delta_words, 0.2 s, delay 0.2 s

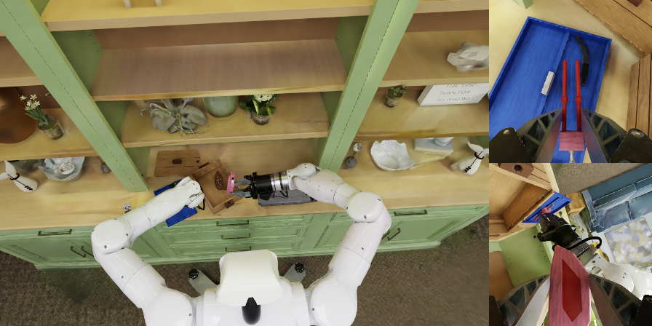R -69 1043 554, -98 20 -6, -2 -37 -93, 44. L -307 1220 583, -29 90 32, 71 -3 70, 20. Camera 1265, -2 84 54, 100 2 0

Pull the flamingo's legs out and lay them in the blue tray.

R right 0 close 44 L left 4 down 6 near 2 ccw 1 tipleft 2 close 20
